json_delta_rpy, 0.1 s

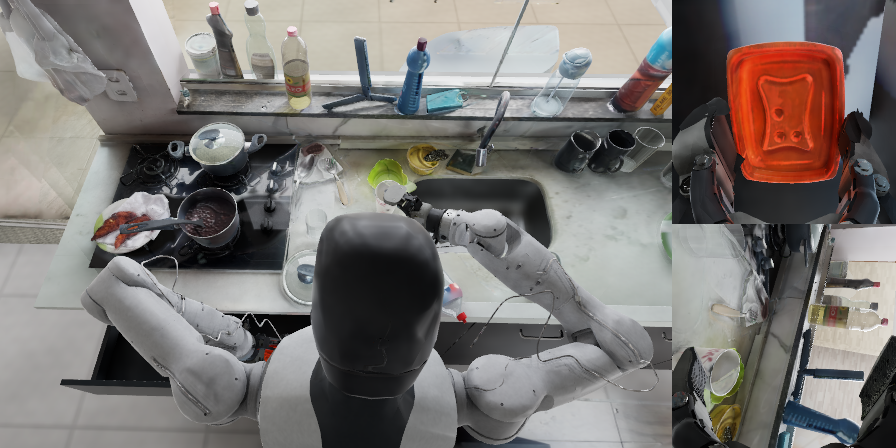R 440 -79 247, 43 85 -31, 22 24 95, 119. L 157 244 -171, -1 -34 -94, -100 5 -1, 79. Camera -100 27 1103, 50 2 -87, 3 -100 -1

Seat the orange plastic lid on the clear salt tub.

{"right": {"grip": 1.00}, "left": {"position": {"x": 0.0, "y": 0.9, "z": -1.2}, "grip": 0.55}}
